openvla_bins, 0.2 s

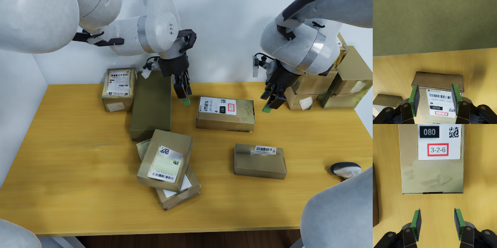R 269 -71 897, -26 60 76, 8 -76 64, 56. L 3 -92 909, 25 75 61, 11 -65 75, 55. Camera 716, 1 -65 -76

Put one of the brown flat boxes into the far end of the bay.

129 128 128 128 128 128 162 128 128 128 128 128 128 160
